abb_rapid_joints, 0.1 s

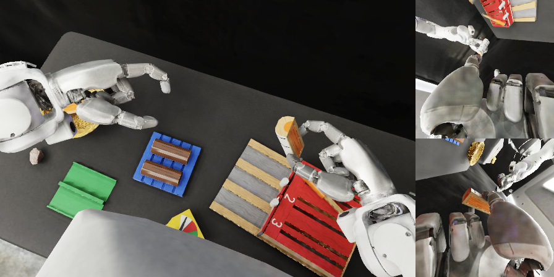R joints 96 -64 -26 109 -50 -25 11, 443 -90 267, 7 90 -42, -100 9 3, 35, tips -46 -75 195, -44 -121 195, -21 -78 98, -2 -81 93, 17 -87 81. L joints 37 -78 48 116 -63 1 4, 411 158 323, 2 -85 -52, 100 6 -6, 53, tips -51 69 198, -49 131 197, -19 78 100, 0 81 94, 19 84 83. Camera 197 -11 842, 34 12 -93, 34 -94 0
T_ROB_R: MoveAbsJ [96.1,-64.0,-25.5,108.5,-49.9,-24.9,10.7], vmax, fine, tool0;
T_ROB_R: g_MoveTo 35.0;
T_ROB_R: Set_thumb [-45.6,-75.0,195.4];
T_ROB_R: Set_index [-44.1,-120.8,194.8];
T_ROB_R: Set_middle [-21.2,-78.4,97.9];
T_ROB_R: Set_ring [-2.4,-81.2,92.6];
T_ROB_R: Set_little [17.0,-86.9,81.4];
T_ROB_L: MoveAbsJ [36.5,-78.5,48.1,116.0,-62.7,0.9,3.5], vmax, fine, tool0;
T_ROB_L: g_MoveTo 53.3;
T_ROB_L: Set_thumb [-50.6,68.6,198.2];
T_ROB_L: Set_index [-48.9,131.0,196.7];
T_ROB_L: Set_middle [-18.8,78.3,100.3];
T_ROB_L: Set_ring [-0.3,81.5,93.9];
T_ROB_L: Set_little [19.3,84.1,82.7];

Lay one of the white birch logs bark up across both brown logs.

T_ROB_R: MoveAbsJ [92.7,-62.9,-23.3,112.2,-45.2,-30.3,16.1], vmax, fine, tool0;
T_ROB_R: g_MoveTo 17.6;
T_ROB_R: Set_index [-44.0,-120.6,194.8];
T_ROB_L: MoveAbsJ [38.0,-73.6,48.5,117.8,-61.8,0.7,4.0], vmax, fine, tool0;
T_ROB_L: g_MoveTo 55.4;
T_ROB_L: Set_thumb [-50.4,69.1,198.1];
T_ROB_L: Set_index [-48.6,130.4,196.6];
